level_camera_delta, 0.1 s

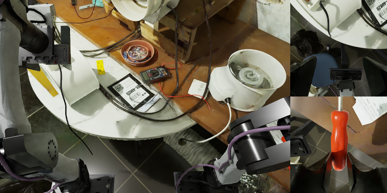R 450 586 173, 1 95 31, 98 5 -17, 28. L -260 409 383, -2 87 49, 100 0 3, 87. Camera 697, 0 83 56, 100 0 0

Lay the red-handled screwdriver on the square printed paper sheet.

R533502524503501495484 L500500500
